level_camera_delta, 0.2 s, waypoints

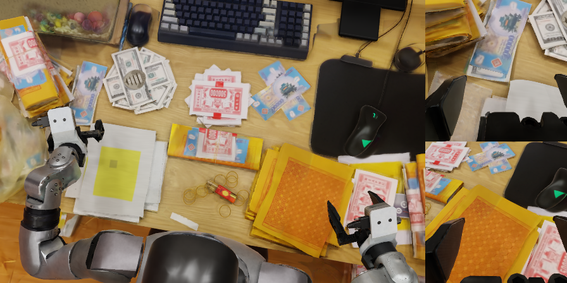R 273 780 44, -20 57 80, 97 4 22, 81. L -303 872 222, -7 70 71, 99 -1 11, 81. Camera 944, 0 98 20, 100 0 0

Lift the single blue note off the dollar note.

L507502499499500501500
